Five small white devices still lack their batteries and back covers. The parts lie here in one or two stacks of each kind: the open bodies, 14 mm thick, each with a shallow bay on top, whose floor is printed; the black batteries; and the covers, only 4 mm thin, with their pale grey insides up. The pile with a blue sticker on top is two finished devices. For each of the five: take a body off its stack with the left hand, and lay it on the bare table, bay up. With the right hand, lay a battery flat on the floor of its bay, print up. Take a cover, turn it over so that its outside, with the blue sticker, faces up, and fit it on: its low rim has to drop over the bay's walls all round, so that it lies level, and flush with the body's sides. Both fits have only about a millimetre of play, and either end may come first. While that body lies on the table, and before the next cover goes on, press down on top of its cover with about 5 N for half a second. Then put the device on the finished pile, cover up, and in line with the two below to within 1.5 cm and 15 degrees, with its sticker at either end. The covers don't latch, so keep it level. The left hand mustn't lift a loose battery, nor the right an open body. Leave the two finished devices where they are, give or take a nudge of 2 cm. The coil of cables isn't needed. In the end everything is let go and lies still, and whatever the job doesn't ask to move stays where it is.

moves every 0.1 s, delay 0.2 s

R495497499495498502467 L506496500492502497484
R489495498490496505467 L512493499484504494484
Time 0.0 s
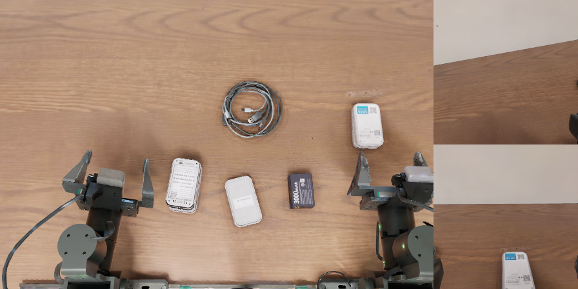C571 R576677308505508600600497495096 L452680309510512599598516488096

R478496497482493509484 L520490499476505491492
R470496496478491513500 L525484499474505489500
R467503495473492514500 L527489500471503490500
R466506495471494513500 L526492501469500491500
R465506496470496511500 L527492502468498493500
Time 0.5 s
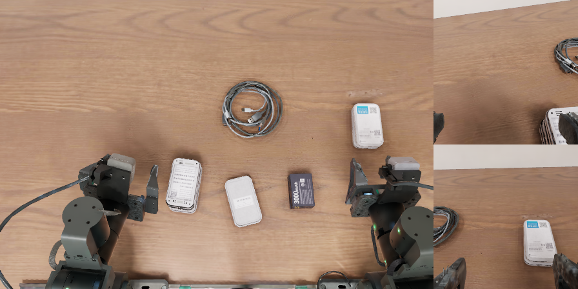C571 R566685306491542590600507507064 L460685307520550584597502476081

R464507497469498508500 L527492504468497495500
R463508498468500504500 L528493505469496499500
R462509499467501501500 L530494505469495502500
R463511501470503497500 L529497505471495505500
R463513501473503495500 L528499507474494507500
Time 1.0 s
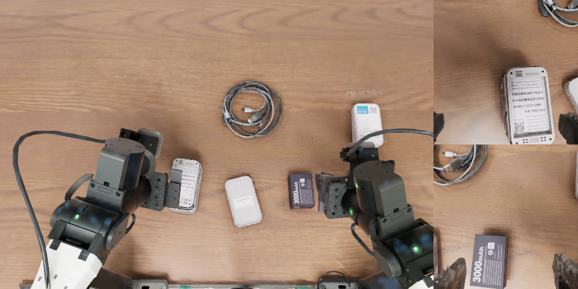C571 R551694301483583553598515509064 L472689304519589542597490478081

R473519502483503497500 L521509508484495506500
R482522505492504499500 L516518509492495504500
R491520503496503499500 L507518506495496503500
R497520499494502497500 L504517505495497503500
R500516497495501497500 L502513503496498503500
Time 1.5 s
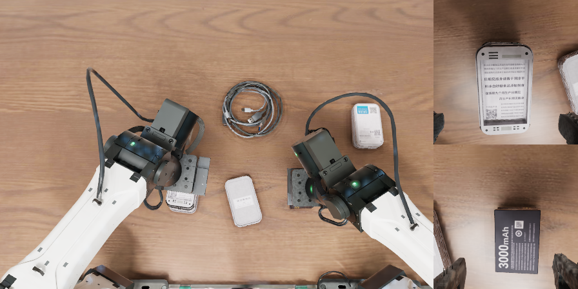C571 R541704301490596527600509503064 L479696304509598516598494483081

R500511498497501498500 L502508504498499502500
R499505500 L502503504
R499503501 L503500505
R498502501 L503499505
R498502501 L503499505
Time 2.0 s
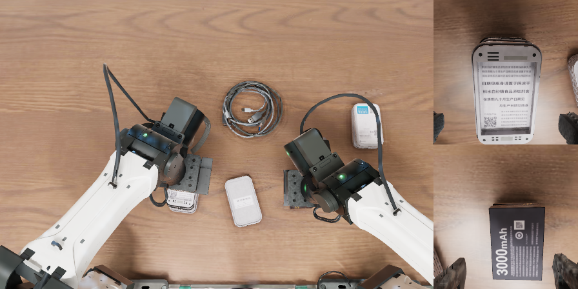C571 R542708300493597522600506501064 L479699303506599510599496485081

R498502501 L503499505
R498502501 L502499504
L502498504
L501498503
L501498503
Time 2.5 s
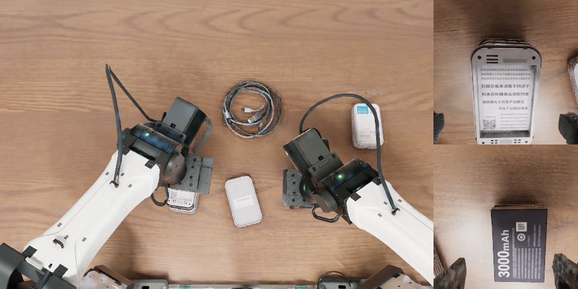C571 R541708300493597522600507501064 L479700304505599511599496485081

L502498503
L501498502
L501498502
hold
hold
hold
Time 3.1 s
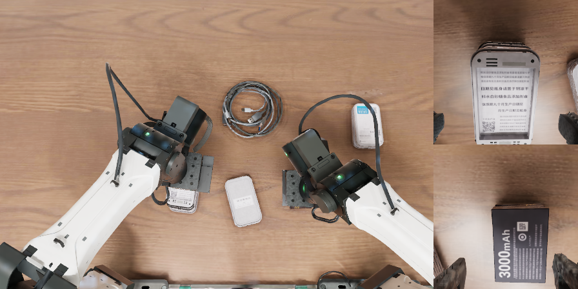C571 R541709300493597522600507501064 L479699305506599512599496485081

hold
R503507497497499497500 L502510498497500502500
R505514494494499495500 L504520497493500503500
R505517493492499495500 L503524495491500504500
R504515494493499495500 L500523494491500505500
R503510496495499497500 L500514496494500503500
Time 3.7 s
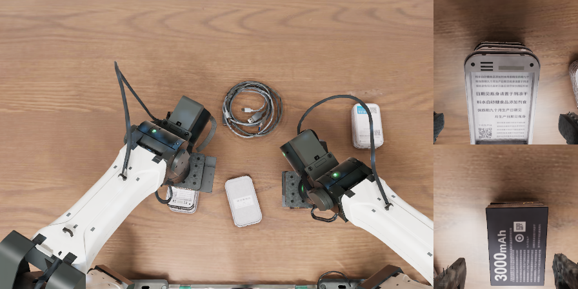C571 R542712299497598517600503501064 L480704304502600506599499485081

R502506497497499498500 L500509497496499502500
R501502498 L500503499
hold
hold
hold
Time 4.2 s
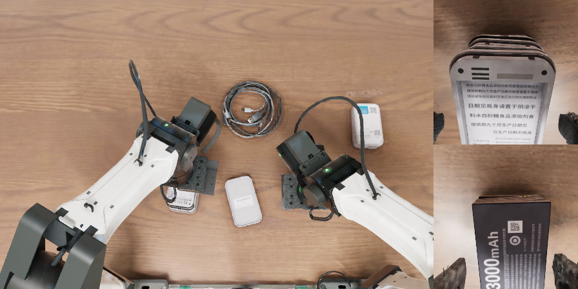C571 R543715298500599513600500501064 L480708303499600501599501485081

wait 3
R501500499499499500476 L500501499500500500471
R501500499499499500476 L500500499500501500471
R501500499499500500488 L500500499500501500486
R500500499499500500493 L500500499500500500492
R500500500500500500493 L500500499500500500492
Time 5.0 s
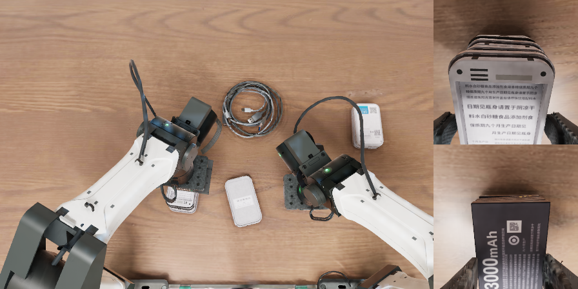C571 R543715298500599513600500502047 L480708303499600500599501486060

R500500500500500500493 L500500499500500500492
R499494502502500502490 L500494501503500498490
R497487504505500504490 L501487502505500497490
R495479507508500506504 L502480503508500495490
R494473509511500508500 L503474505511500494490
R495473507507494504490 L503472508508508496490
R496475504503487500490 L503473511505517499490
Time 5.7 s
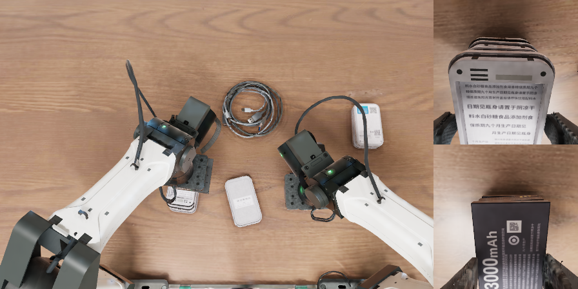C571 R543712299497598518600503502047 L481704304503600506599498485060

R495479506500477497504 L505483519503530502490
R491479512500469497500 L506494523503539504490
R491483511497463496490 L504505524501545506490
R493488509495461496490 L502507524500548506490
R492489509495460497504 L502505526501549506490
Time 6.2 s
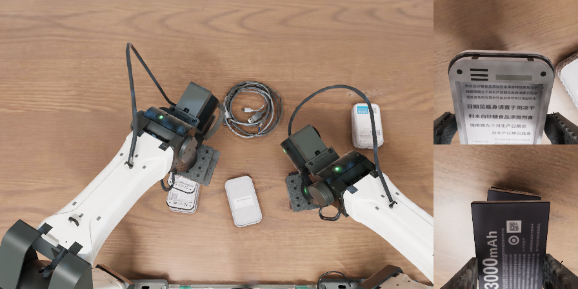C571 R544707298500599512596496529047 L484699311504599509589500455060

R492488509495459499500 L502505527501550505490
R492489508495462500490 L502505527501551505490
R492490508495465501490 L502506527500551505490
R492491508497472503504 L502506527500551505490
R492491508498477504500 L502506527500551504490
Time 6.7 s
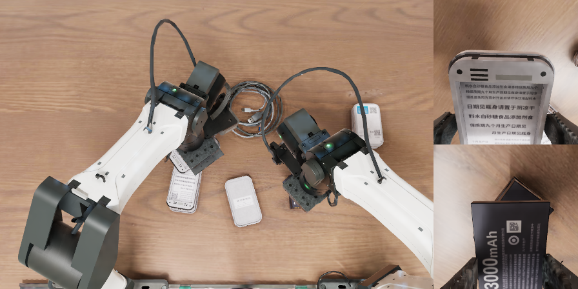C571 R543705298504600500571497570047 L487702322503600508548505413060

R493491507499485504490 L501507526500551504490
R493492507501492504490 L501508526500551504490
R493493507501497504504 L501516524499549504490
R493493507502499504500 L500524523499547504490
R493493507502500504500 L498533516499535503490
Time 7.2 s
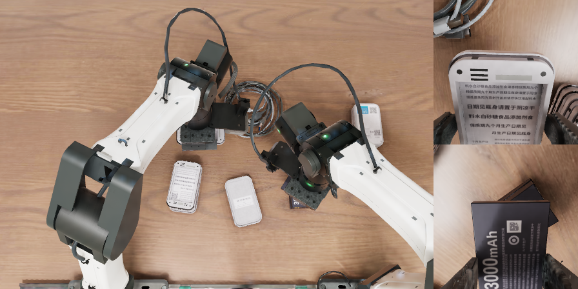C571 R543705298505600497556500583047 L490706333502600507489507401060

R493493507502500504490 L496538510499524502490
R494494506501501504490 L494532503497513501490
R496496504501501503504 L490530493493507503490
R498498502 L489524491493504503490
R499499501500500500490 L490518492494502502490
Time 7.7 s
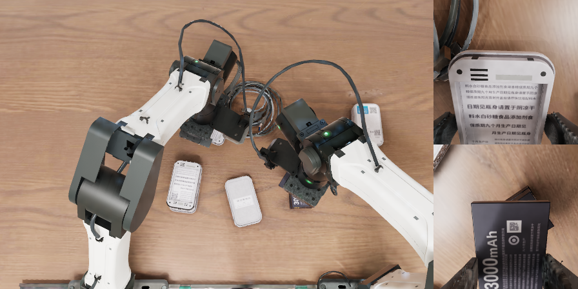C571 R542703300502600498556501583047 L491717337500600505460504408060

L491513494496501501490
R500499501501500500504 L492512494496501501490
L492511494496501501490
R501501499500500500490 L492510494497500501490
L492509495497500500517
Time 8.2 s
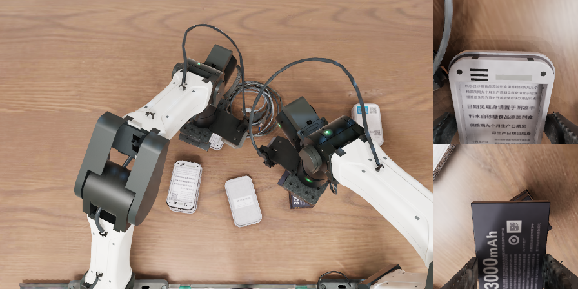C571 R541703300501600498556501583047 L490720337499600502458501409060

R501501499500500499504 L492508495497500500517
R501501498 L492508495497500500511
R501501499500500500490 L494507495
L497505497
R501501498499500499504 L499503498
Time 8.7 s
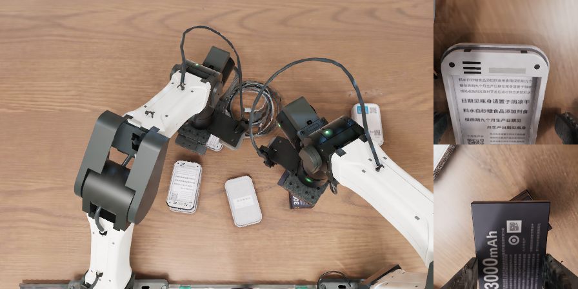C571 R541703300501600498556501583047 L488722336498600500459500409075

R501501498 L502494501501500498500
L503485504504500497500
R501501500500500500490 L505476508507500496500
L506467512510500495500
R501501499500500500504 L506468511510500495500
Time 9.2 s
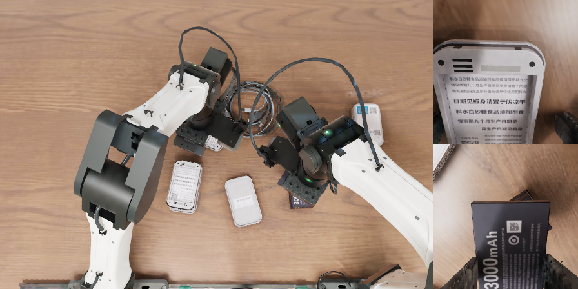C571 R541703300501600498556501583047 L488722336499600500458500409075

L505472509508500496500
L503480505505500497500
R501501499500500500490 L502485503504500498500
L502485503504500498500
R501500499500500500504 L502485503504500498500
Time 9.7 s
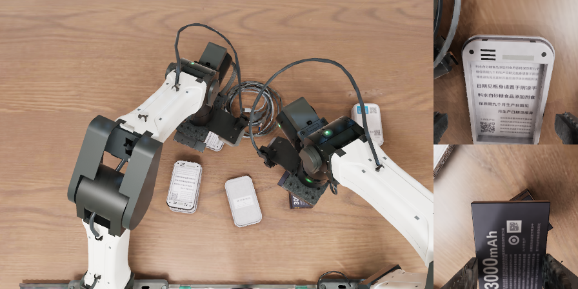C571 R542703300501600498556501583047 L489718338501600506458505409075

R500499500 L502486503503500498500
R500499500500500500490 L502490502
L501496501
R500499501500500500504
hold
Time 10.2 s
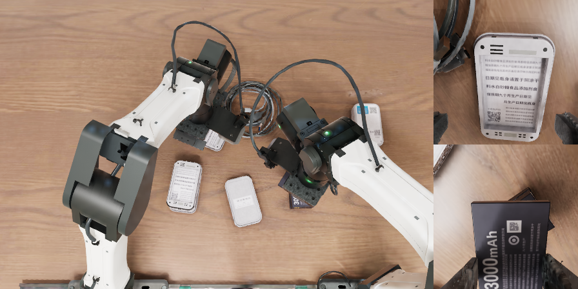C571 R542703300501600498556501583047 L490714338503600508458509410075

R499499501
R499499501501500500490 L501498502
R499499502 L501498502
R500499501500500500504 L501498502
L501498503
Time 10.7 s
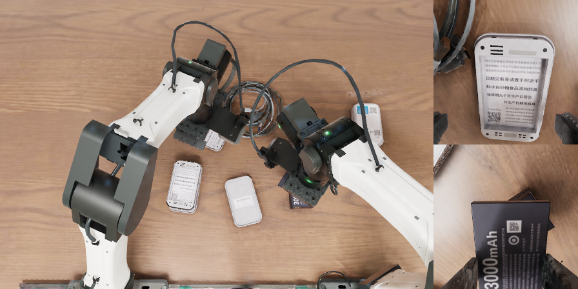C571 R542703300501600498556501583047 L490714338503600508458509410075

R499499501501500500490 L501498503
R499499502 L501498503
R499499501500500500504
hold
R499499502501500500490
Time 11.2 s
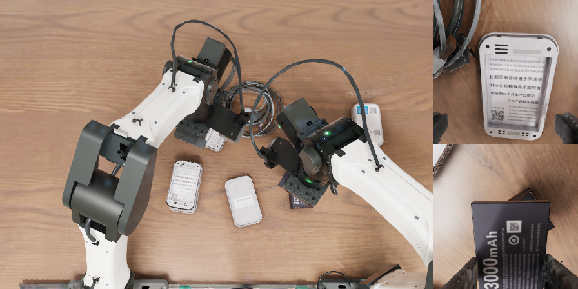C571 R542703300501600498556501583047 L490714339503600509458510410075

hold
R499499501500500500504 L498492499502495496500
L495483498503491492500
R499499502 L489477494505481483500
R500500501500500500490 L486478492506473475500
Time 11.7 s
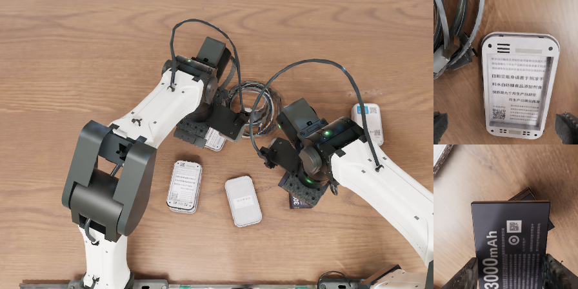C571 R542703300501600498556501583047 L489711339506599511460512409075

L484483486503469470500
R500500500500500500504 L486486483501469467500
L488486482500471464500
R500500500500500500490 L489484481500472462500
L488483481499475459500
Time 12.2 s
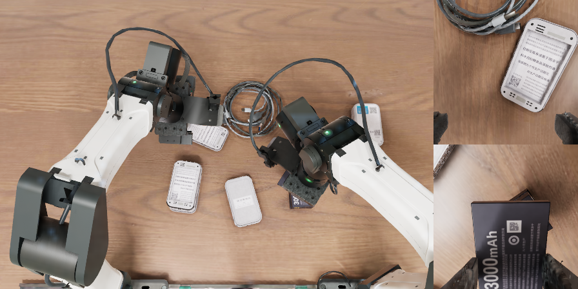C571 R541703300501600498556501583047 L481700340534588535504536407075

R500500500500500500504 L488482480499477457500
R487500513501498500500 L487481479498481455500
R473499526502497499490 L487480477498485454500
R459499540503495498490 L486476476499490452500
R450500546503494498504 L484474475499495450500
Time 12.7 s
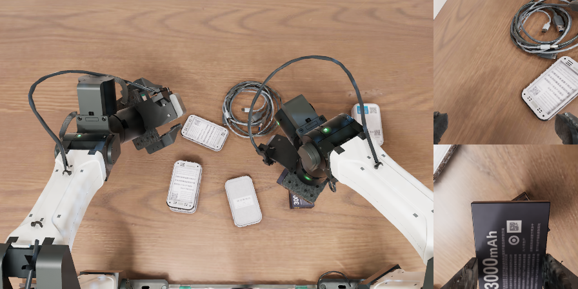C571 R538702304500600499555501584047 L471688338557555561550535421075

R447500550504494498500 L481470472497504451500
R447500550504494498500 L478468469495511453500
R449501548504494497490 L482473469491517462500
R450501548505494497490 L487486470483520469500
R456502542504494497504 L497502476480517478500
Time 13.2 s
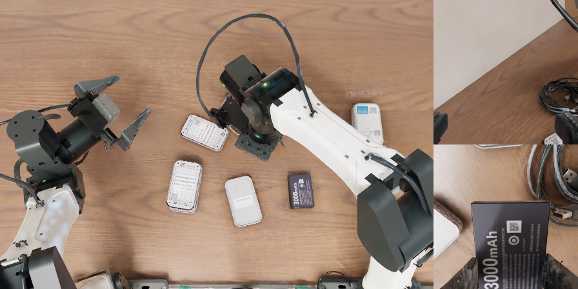C571 R515701326501600505546495588047 L457666335572505569567524429075

R462503536504494498500 L503512484479512484500
R471515518502496498490 L506514491483507489500
R477527504501497498490 L503511495490503493500
R486527494499498497504 L501511498492501495500
R490522495 L501513499492500495500
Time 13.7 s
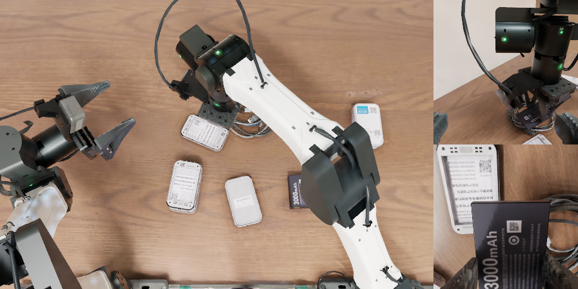C571 R501703339503600509541491591047 L456663329582500558557507418075

R497515496 L500511499494499497500
R500513498499501498490 L500508499496499498500
R500513497 L500503500
R500513497499501498504
R501513497
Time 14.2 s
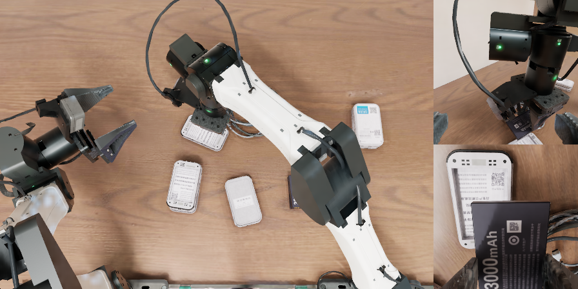C571 R498705339502600509539490591047 L456666329582501557557498418075

R501513497499501498490
R501512496
R501509497499500499504
R500504498
hold
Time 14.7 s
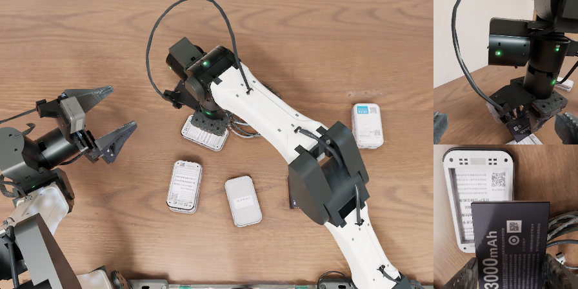C571 R498708338504600509540490591047 L456667329582501557557498418075

R500498500500500500490
R500498500
R499498500500500500504
R500498500
R500498501500500500490
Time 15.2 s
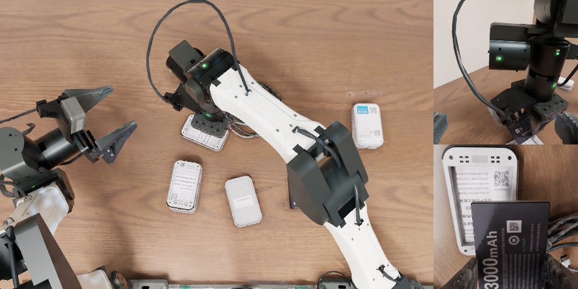C571 R498709338504600509540491591047 L456667329582501557557498418075

R500498501
R499498501500500500504
R499498502
R499498502501500501490
hold
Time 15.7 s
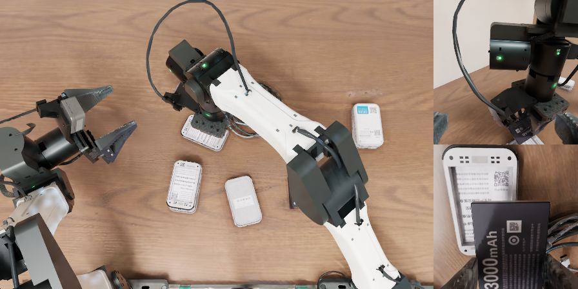C571 R498709338504600509540490591047 L456667329582501557557498418075

R500500500500500500504
hold
R497503499500500500490
R494506498
R492509497500501500504
